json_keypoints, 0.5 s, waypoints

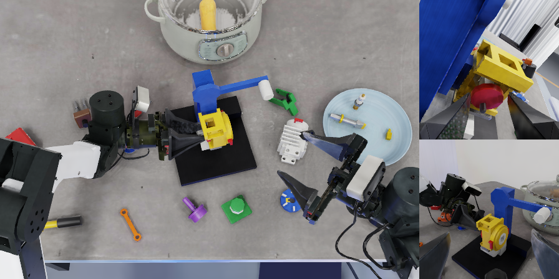R 262 -145 222, 61 78 -13, 79 -62 -3, 80. L 367 22 97, 7 -99 -13, -84 -13 53, 38. Camera 2 6 878, 41 -1 -91, -2 -100 0
{"right": {"points": [189.0, -238.3, 238.1, 223.1, -113.7, 223.6, 301.3, -175.4, 220.6]}, "left": {"points": [358.7, 140.2, 112.3, 342.6, 17.8, 112.3, 391.4, 25.2, 81.3]}}

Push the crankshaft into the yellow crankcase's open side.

{"right": {"points": [189.0, -238.3, 238.1, 223.2, -113.8, 223.6, 301.4, -175.4, 220.6]}, "left": {"points": [347.5, 141.7, 104.3, 342.7, 18.9, 115.1, 390.5, 27.8, 84.6]}}
